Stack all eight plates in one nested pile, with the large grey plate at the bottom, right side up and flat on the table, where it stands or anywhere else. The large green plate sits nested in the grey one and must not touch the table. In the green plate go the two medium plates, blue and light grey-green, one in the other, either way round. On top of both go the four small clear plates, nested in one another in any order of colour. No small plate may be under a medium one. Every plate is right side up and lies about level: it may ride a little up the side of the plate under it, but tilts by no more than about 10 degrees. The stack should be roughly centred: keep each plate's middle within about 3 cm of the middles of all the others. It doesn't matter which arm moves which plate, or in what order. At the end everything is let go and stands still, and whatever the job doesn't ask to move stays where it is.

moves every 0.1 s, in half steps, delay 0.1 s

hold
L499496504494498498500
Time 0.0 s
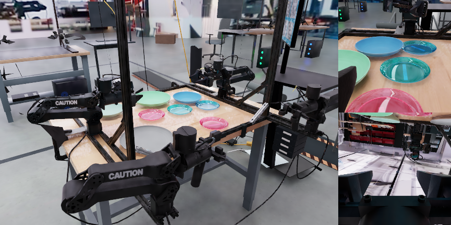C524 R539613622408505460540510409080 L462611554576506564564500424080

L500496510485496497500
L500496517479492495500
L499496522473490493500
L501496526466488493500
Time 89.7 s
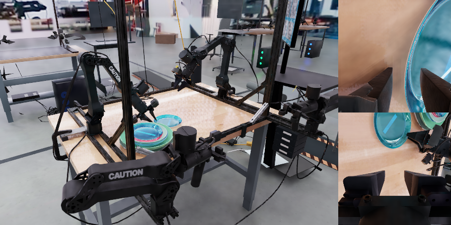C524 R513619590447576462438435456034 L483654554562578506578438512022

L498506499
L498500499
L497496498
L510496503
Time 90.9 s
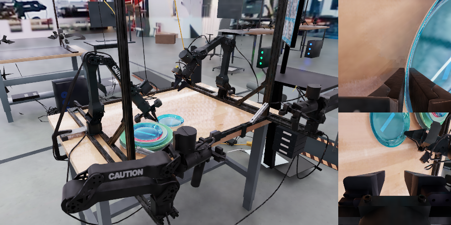C524 R513619590447576462438435456034 L487654554561579506578438512004

L498478499501500488500
L500450497502500484500
L500428500501500481498
L489416475501514488498
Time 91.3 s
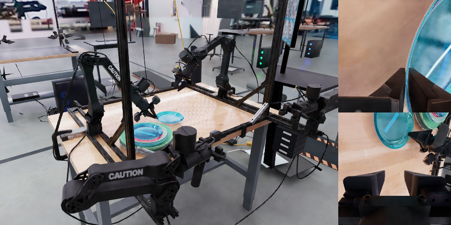C524 R513619590447576462438435456034 L487648554568573508572432511003

L476418448501530496498
L469418436501538498498
L467420437500538500498
L482450463501522498498
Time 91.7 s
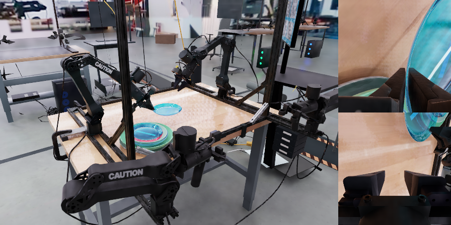C524 R513619590447576462438435456034 L482631545571570494570429498003

L495484487498506499498
hold
hold
hold
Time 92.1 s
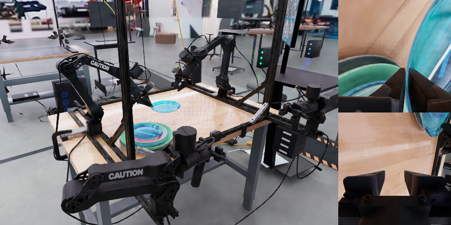C524 R513619590447576462438435456034 L481627542571570490570428494003

hold
L496502492502506501498
L484510471502518504498
L465518446503532507498
L450524425503544507498
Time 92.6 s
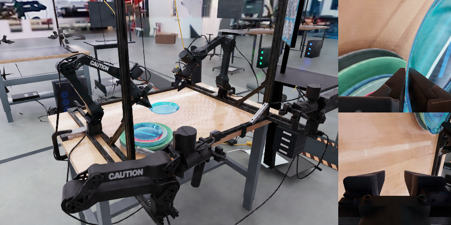C524 R513619590447576462438435456034 L479628538569571485570430488003

L443526415502550504498
L440522415502550501498
L443516422498546499498
L453510439498536499498
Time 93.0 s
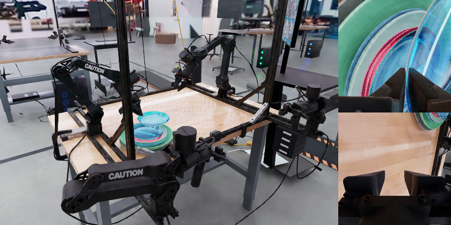C524 R513619590447576462438435456034 L469632523560573466565431467003

L471506462498522499498
L487502483498510499498
L498502496
L500500500
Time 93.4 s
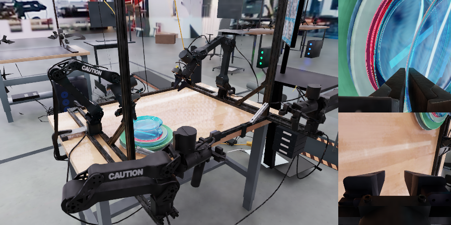C524 R513619590447576462438435456034 L462633515554571455557430457003

hold
hold
hold
L500512503
L500524503
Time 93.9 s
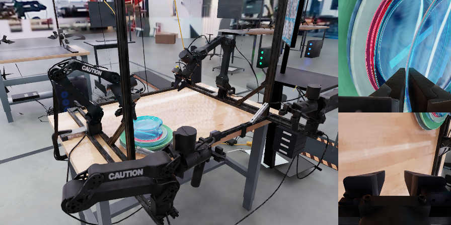C524 R513619590447576462438435456034 L462634515554571455557430457003

L502530501499498502498
L500530500
L500522500
L503508500502500501514
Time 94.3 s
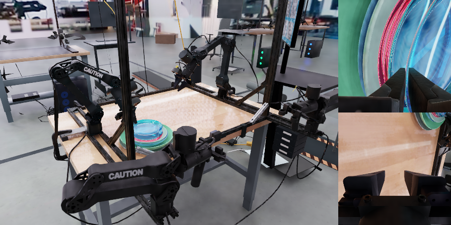C524 R513619590447576462438435456034 L462639515554571455558430458003

L507496497502500501511
L503490500509500511516
L499488502518500520508
L491482509521500522513
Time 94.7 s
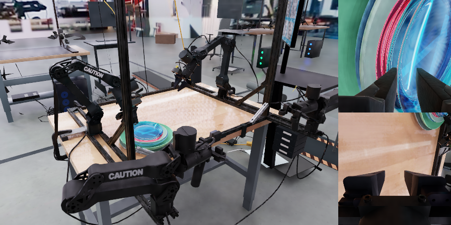C524 R513619590447576462438435456034 L463638514550576457561435455018

L486478512517498522509
L486440512500500500512
L487408511486500482508
L493400507488500482529
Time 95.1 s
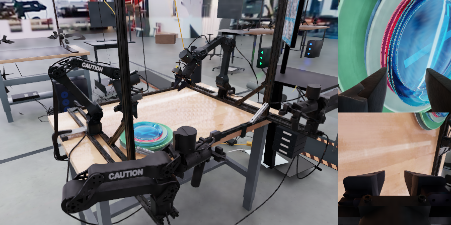C524 R513619590447576462438435456034 L460630517544581462566442452033

L497408500495500494526
L500412500500500500515
L500412500
L500448500
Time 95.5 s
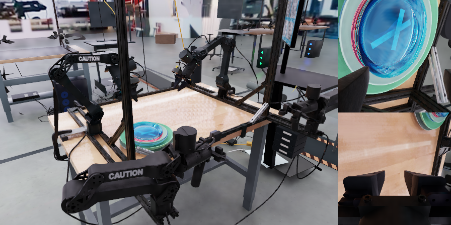C524 R513619590447576462438435456034 L460611517549577459562436454059

L500482500
hold
hold
hold
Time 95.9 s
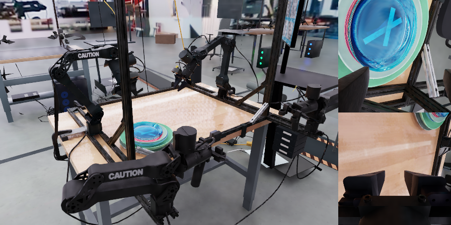C524 R513619590447576462438435456034 L460607517549577459562436454059

hold
hold
hold
hold
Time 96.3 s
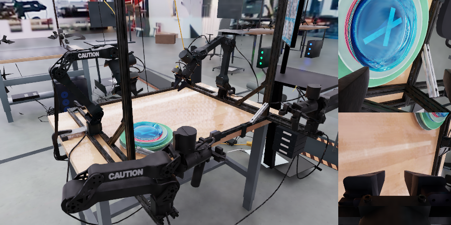C524 R513619590447576462438435456034 L460607517549577459562436454059

hold
hold
hold
hold
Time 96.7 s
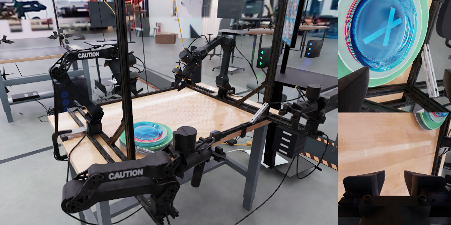C524 R513619590447576462438435456034 L460607517549577459562436454059

hold
hold
